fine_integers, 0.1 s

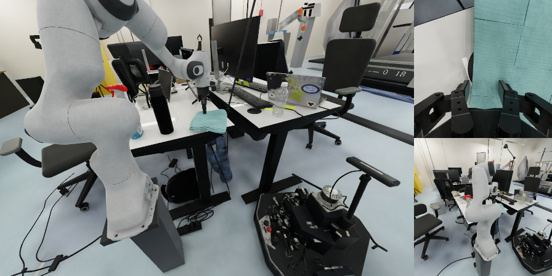R 432 -429 31, -1 1 -100, -95 30 2, 42. Camera -409 -209 413, 79 -20 -57, -30 -95 -8
43205,-42869,3107,18555,-25308,-262,4248

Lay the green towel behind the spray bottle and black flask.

43847,-43492,2230,18662,-25279,45,211
